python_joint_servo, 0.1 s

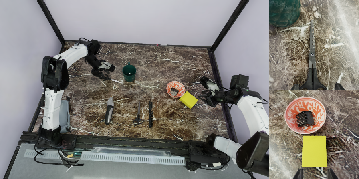R joints -11 67 44 -46 -34 -56, 260 -366 134, 42 48 -77, 73 -68 -2, 32. L joints -16 138 115 -69 30 90, 416 191 48, -17 -48 -86, -96 29 3, 47. Camera -121 -11 866, 48 1 -88, 5 -100 1
right.servo_j([-0.191, 1.172, 0.772, -0.810, -0.602, -0.972])
right.gripper.move(0.032)
left.servo_j([-0.281, 2.403, 2.007, -1.205, 0.520, 1.579])
left.gripper.move(0.047)

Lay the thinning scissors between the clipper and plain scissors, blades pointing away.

left.servo_j([-0.303, 2.435, 1.936, -1.075, 0.511, 1.560])
left.gripper.move(0.046)
